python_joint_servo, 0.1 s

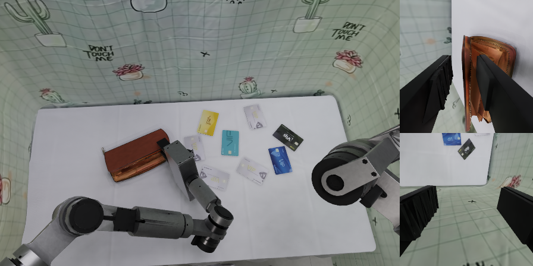R joints 9 105 -45 109 -76 -137 35, 407 -412 370, 28 1 -96, 96 2 28, 72. L joints -1 107 26 -54 -50 98 -44, 473 103 61, 74 48 -48, -47 -16 -87, 29. Camera 190 14 832, 39 -2 -92, -5 -100 0
right.servo_j([0.164, 1.824, -0.777, 1.904, -1.320, -2.397, 0.604])
right.gripper.move(0.072)
left.servo_j([-0.022, 1.859, 0.458, -0.949, -0.867, 1.711, -0.767])
left.gripper.move(0.029)

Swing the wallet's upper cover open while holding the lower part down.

left.servo_j([-0.026, 1.868, 0.451, -0.954, -0.869, 1.725, -0.772])
left.gripper.move(0.028)
